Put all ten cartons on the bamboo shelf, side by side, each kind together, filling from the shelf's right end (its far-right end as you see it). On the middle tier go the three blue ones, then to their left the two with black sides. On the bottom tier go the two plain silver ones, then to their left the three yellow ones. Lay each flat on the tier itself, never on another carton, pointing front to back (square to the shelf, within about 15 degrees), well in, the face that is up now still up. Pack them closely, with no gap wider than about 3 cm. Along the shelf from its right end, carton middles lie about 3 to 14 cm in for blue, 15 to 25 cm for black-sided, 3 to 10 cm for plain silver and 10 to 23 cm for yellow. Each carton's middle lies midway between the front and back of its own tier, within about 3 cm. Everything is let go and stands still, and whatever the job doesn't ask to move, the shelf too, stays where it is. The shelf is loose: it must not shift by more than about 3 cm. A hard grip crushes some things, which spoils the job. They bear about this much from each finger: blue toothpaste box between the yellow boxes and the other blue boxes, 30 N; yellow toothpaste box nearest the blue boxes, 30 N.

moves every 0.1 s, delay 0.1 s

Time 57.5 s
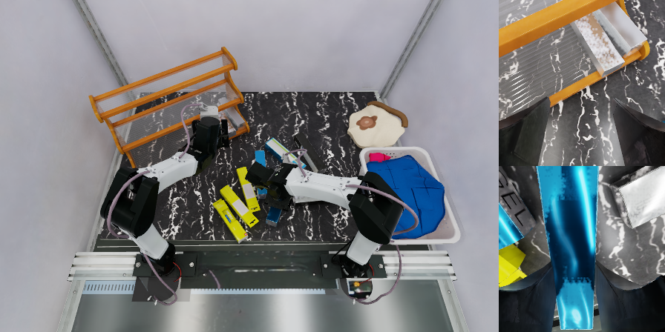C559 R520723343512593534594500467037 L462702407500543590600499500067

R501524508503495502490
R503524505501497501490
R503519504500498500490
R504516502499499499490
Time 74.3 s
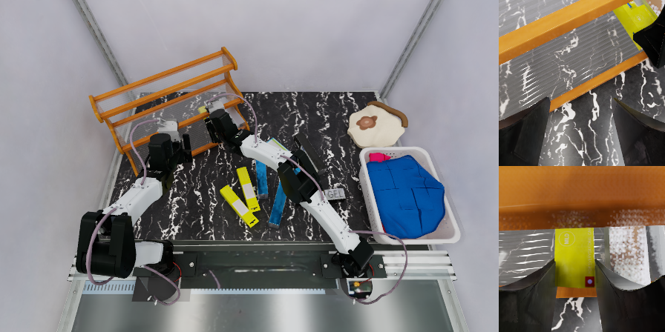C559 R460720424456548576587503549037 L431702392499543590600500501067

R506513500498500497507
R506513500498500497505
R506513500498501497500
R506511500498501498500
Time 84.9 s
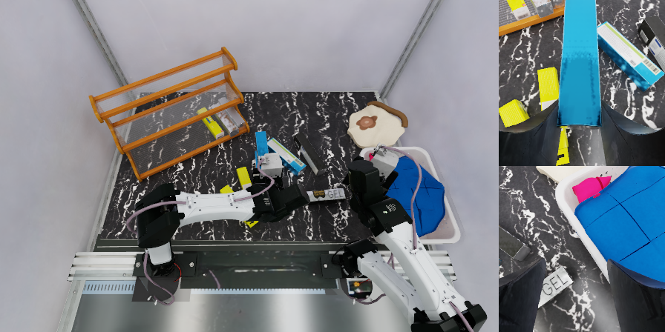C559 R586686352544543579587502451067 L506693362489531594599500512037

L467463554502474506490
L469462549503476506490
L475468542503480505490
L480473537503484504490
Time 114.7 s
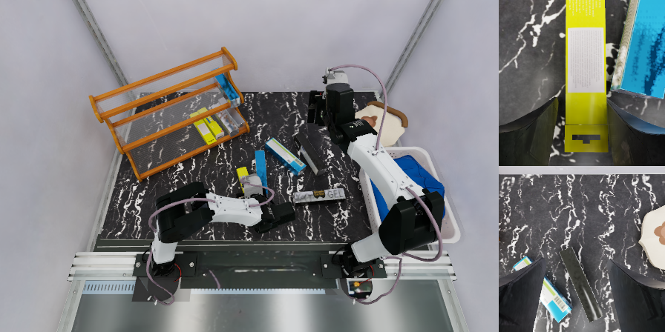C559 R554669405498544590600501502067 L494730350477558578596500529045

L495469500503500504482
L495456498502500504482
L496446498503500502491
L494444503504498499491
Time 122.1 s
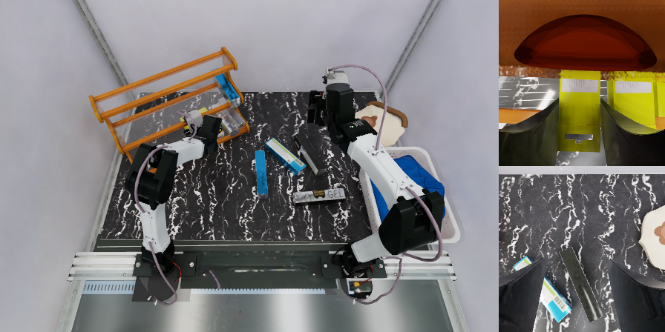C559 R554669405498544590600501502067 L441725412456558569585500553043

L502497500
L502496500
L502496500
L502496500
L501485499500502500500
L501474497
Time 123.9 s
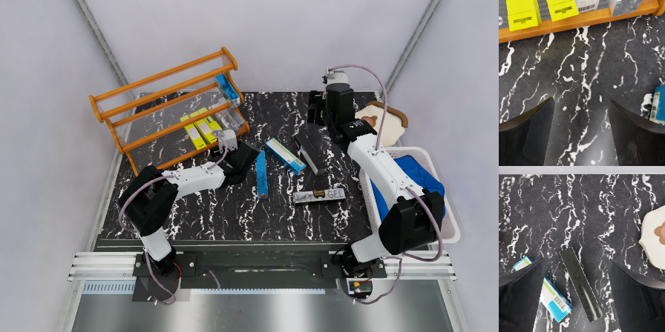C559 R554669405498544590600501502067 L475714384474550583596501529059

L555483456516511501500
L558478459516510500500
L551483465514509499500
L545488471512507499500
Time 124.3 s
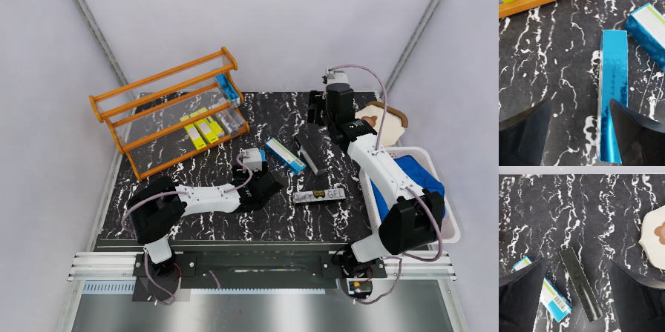C559 R554669405498544590600501502067 L497711369490539591599499511063

L523502481508503501500
L505512490505500503500
L497510498504498502500
L495503502503498501500
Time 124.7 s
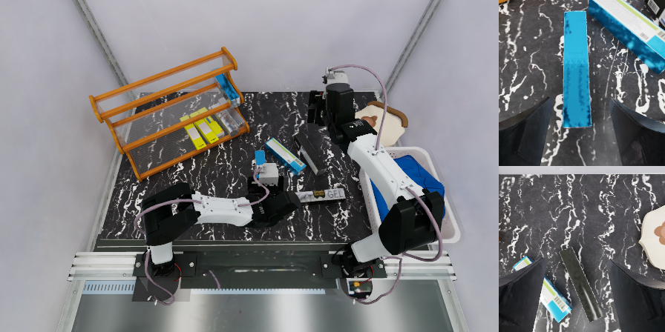C559 R554669405498544590600501502067 L507713361498535594600500502063

L494499502503498501500
L493498501503498501500
L492499501502498502500
L491499501502498502500
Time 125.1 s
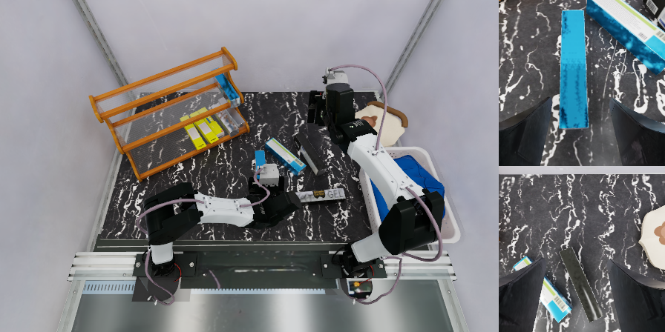C559 R554669405498544590600501502067 L508714361498534594600498502063

L491499500502498502500
L491499500502498503500
L491499500502498503500
L491499501502498503500
L491499500502498503500
L491499500502498502500
L491499500502498503500
L491499500502498503500
L491499500502498503500
L489508502504497502500
L486517503506495503500
L486528502505496503500
L489535502504497503500
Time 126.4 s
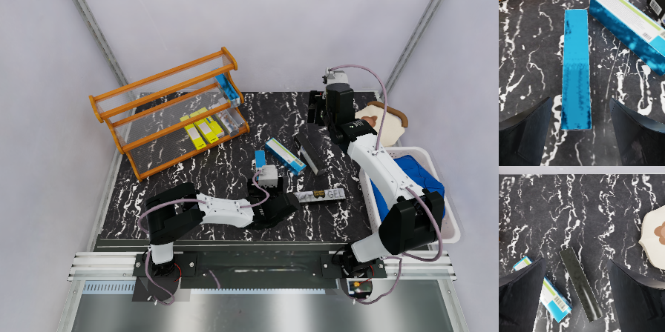C559 R554669405498544590600501502067 L507716362496532595600499504063

L492530501503498501500
L494523501503498500500
L494515501502498501500
L493512501502498501500
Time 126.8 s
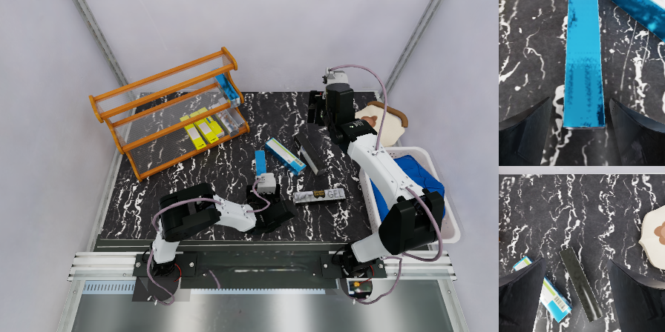C559 R554669405498544590600501502067 L505727361495532595600502505063

L493507500
L493504500
L498500500501500500491
L503497501500501498491
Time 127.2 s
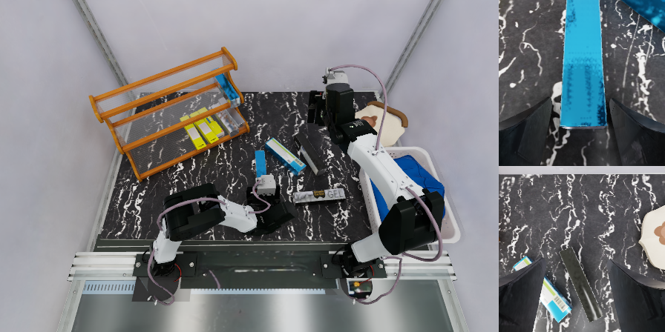C559 R554669405498544590600501502067 L505729361495532595600502505062

L503498500500501499482
L502498500500501500482
L499483500501499500482
L497468500503498501482
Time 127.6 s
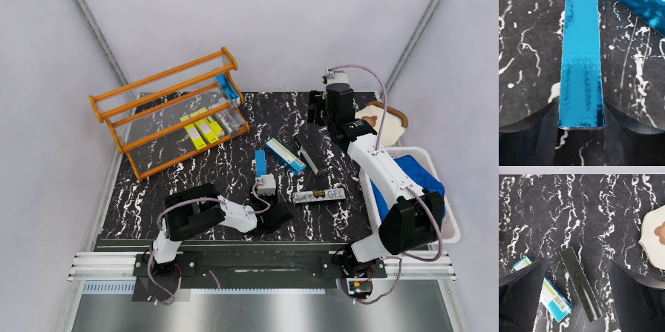C559 R554669405498544590600501502067 L505729362495532595600501505040

L495457498503498502482
L494446497503498501482
L491433501505495499491
L487426504505492499491
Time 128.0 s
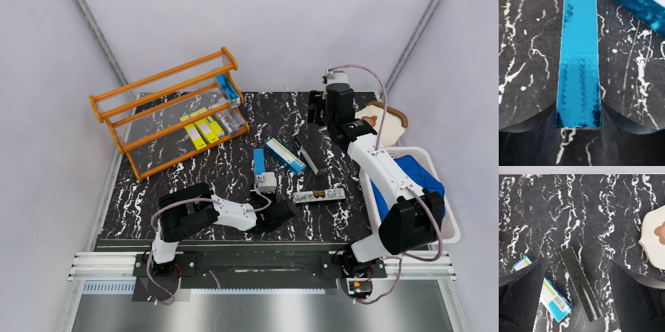C559 R554669405498544590600501502067 L504723361493533594600505505037

L474425517506486501491
L462426528506480503490
L453428536506476505490
L448429539505474506490
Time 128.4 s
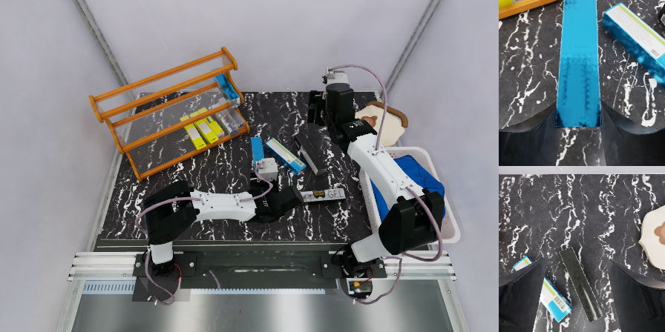C559 R554669405498544590600501502067 L503706365486533593599502514037

L451429536506475506490
L455433531505477507490
L462446526505481508490
L468455522504484508490
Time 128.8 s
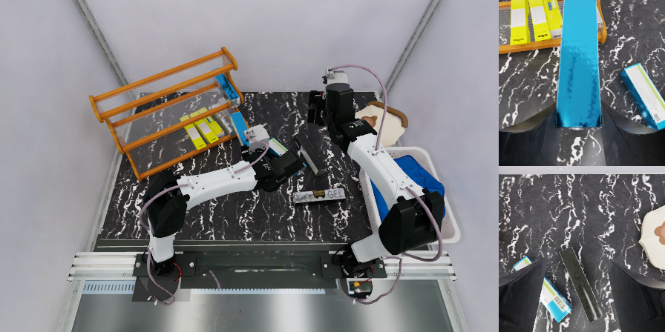C559 R554669405498544590600501502067 L495686378466532589593498536037

L473468518504489507490
L479475518505492505490
L484489510503496504490
L491498503500498503490
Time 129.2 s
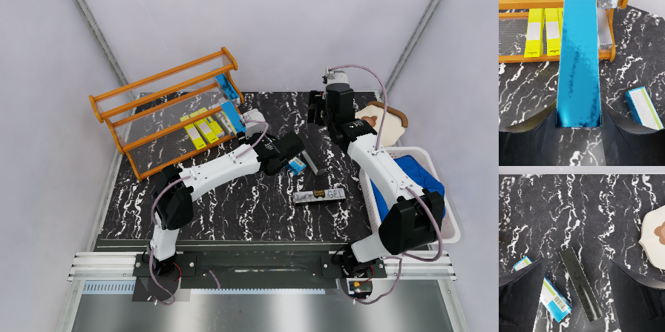C559 R554669405498544590600501502067 L491680383458532585589498545037

L495498500500499503490
L495498499
L495496500
L495494499
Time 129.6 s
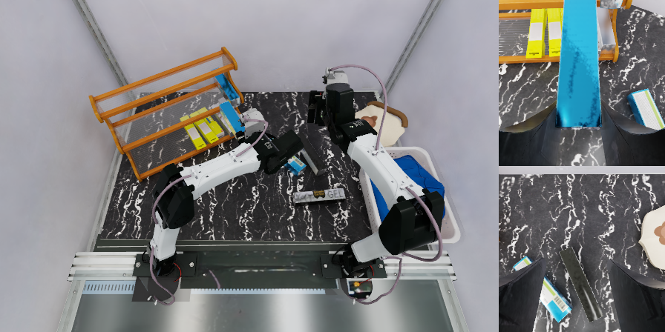C559 R554669405498544590600501502067 L490681384457532584589499546037

L495493499
L495493499
L495493499
L495493499
L495493499
L495493499
L495493499
L496493500
L496493500
L496493500
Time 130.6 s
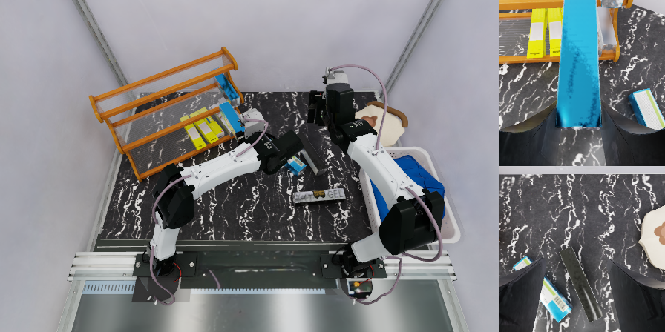C559 R554669405498544590600501502067 L490681384456532584589500546037

L495493510502500500490
L494493519502501500490
L488493533502501499490
L481492544502502499490
L476487552503502498490
L475480555505503497490
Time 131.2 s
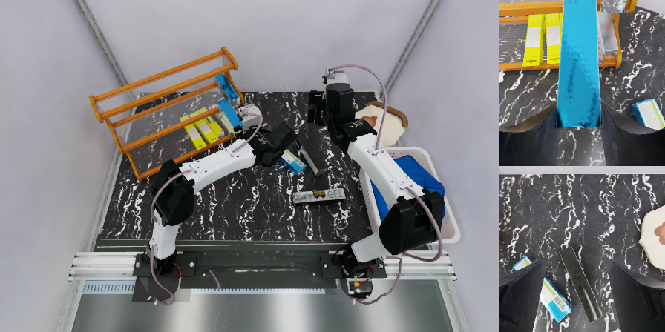C559 R554669405498544590600501502067 L486685393455533583589503546037

L477475559507504496490
L477474561507505496490
L477471563508504495490
L476472565508504496490
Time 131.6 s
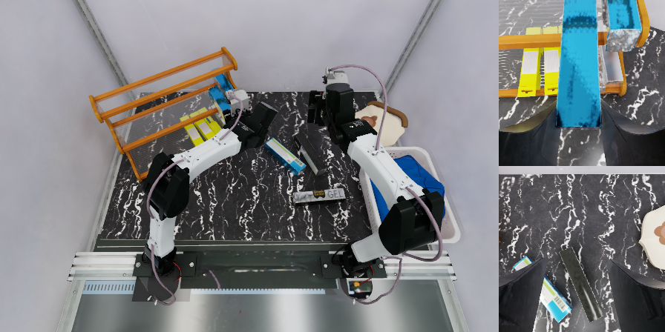C559 R554669405498544590600501502067 L477684410455533583588501547037

L482479561508504496490
L487487556507504496490
L496494543505504496490
L502496535504504496490
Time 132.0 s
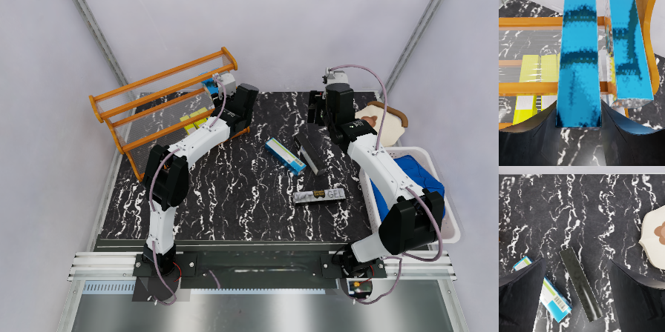C559 R554669405498544590600501502067 L468684426455532583588499548037

L505496525505503496490
L505496518505503496490
L504499511503503497490
L504502508501504498490
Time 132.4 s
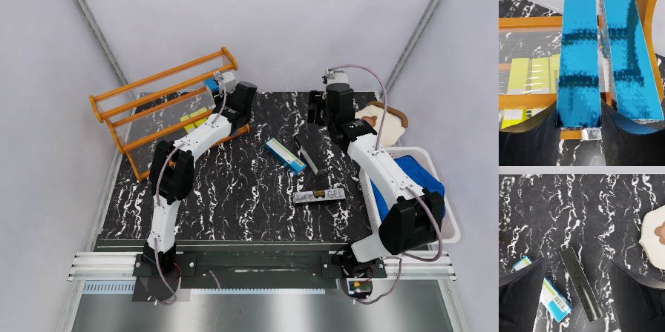C559 R554669405498544590600501502067 L469688431456533583588500547037

L502503504500502499490
L500503501500500500490
L501503501
L500503501
L500503501
L500503501
L500503501
L500503501
L500503501
L500503501
L500503501
L500503501
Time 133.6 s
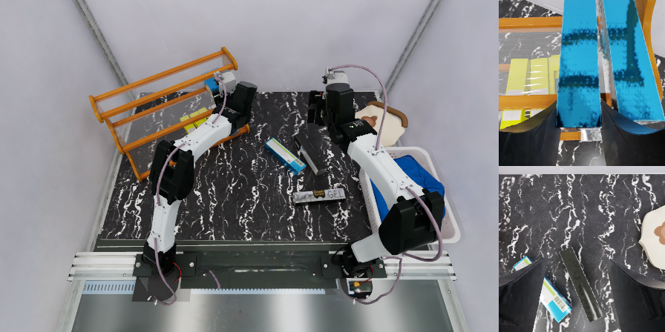C559 R554669405498544590600501502067 L469688432456533583588500547037

L500503500
L500502500
L500502500
L500502500
L500502500
L500502500
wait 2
L500502500
L500502500499501500514
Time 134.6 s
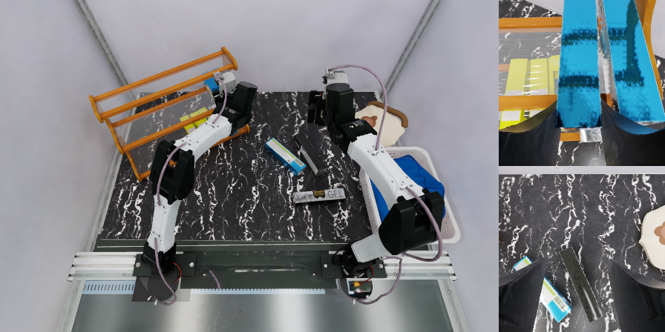C559 R554669405498544590600501502067 L469689432456533583588499547037

L500502500499501500507
L501501500500501500505
hold
L501498500
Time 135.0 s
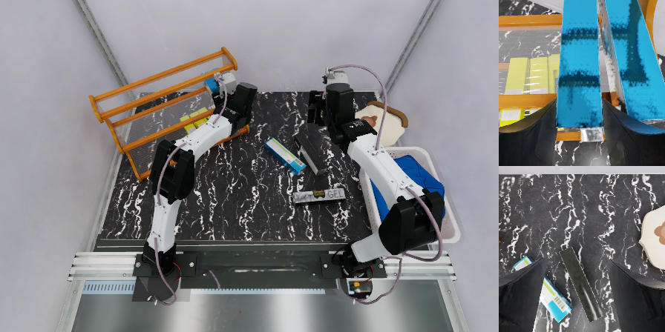C559 R554669405498544590600501502067 L469689432456533583588500547044

hold
hold
R492515492494494499500 L500489498499501501500
R483530484488487498500 L499480497
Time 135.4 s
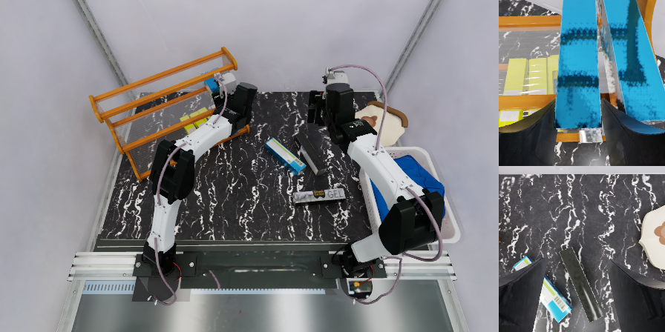C559 R554669405498544590600501502067 L469689432456532584588499547044

R473550474481479497500 L500472494498500501500
R466565465475472495500 L502463492
R464574460473467493500 L509457485502500498500
R462578457473462491500 L515458478503501497500
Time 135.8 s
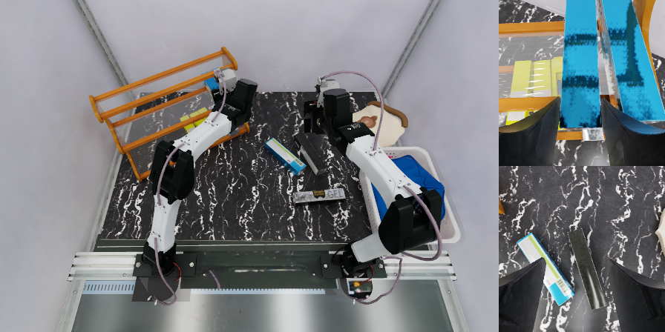C559 R549680400485556581599502517067 L468685431455533583588501547043

R467576457475459490500 L520469470502509496500
R474570458478457490500 L523470465503517495500
R482561466482462491500 L512471459504526494500
R488554471486468492500 L505470460505533493500
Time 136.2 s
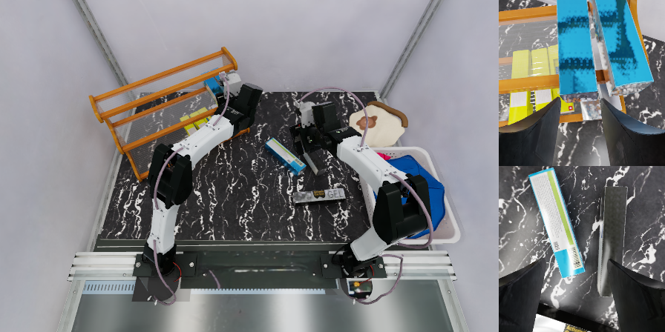C559 R541702390467575557587502549067 L473686423463538585592504539043

R492543481491478495500 L501474458504539493505
R495534487495486497500 L501477457504544493505
R496516495499493499500 L501482453503546495513
R496501502503497500500 L503487449503549496509
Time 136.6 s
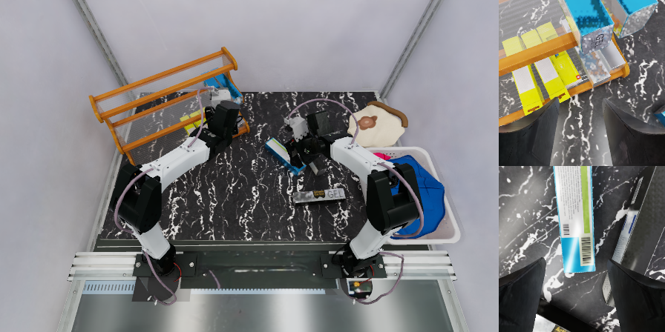C559 R540715386461582542576503564067 L469688407493544590600502507049

R496495504503498500500 L504492445501549497517
R497496502 L503497441500550498512
R498497500 L502500439500550499509
R498497500 L501503436499551500500
